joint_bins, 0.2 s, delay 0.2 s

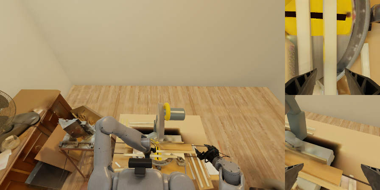R joints 14 57 -8 -127 53 33 49, 249 -419 299, 76 25 -60, 33 -94 2, 78. L joints -22 -83 42 -117 -106 37 8, 241 -41 101, 0 -15 -99, -100 1 0, 38. Camera -80 -26 1239, 66 4 -75, 3 -100 -2

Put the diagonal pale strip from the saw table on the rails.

128 128 128 128 128 128 128 255 130 127 129 129 129 127 128 124
